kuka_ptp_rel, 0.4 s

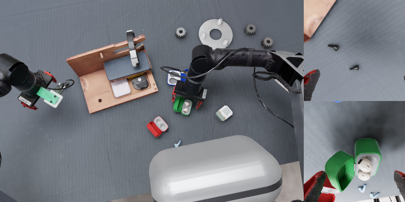R joints 22 156 -84 2 -80 100, 371 -85 48, -32 18 -93, -49 -87 0, 80. L joints -37 129 -86 4 86 90, 477 377 155, 0 0 -100, -73 68 0, 98. Camera 165 84 1024, 24 -5 -97, -21 -98 0

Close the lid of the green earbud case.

R: PTP_REL {A1 0.95, A2 -2.04, A3 3.11, A4 0.45, A5 -0.16, A6 1.57}
R: GRIP(80.5)
L: GRIP(98.8)
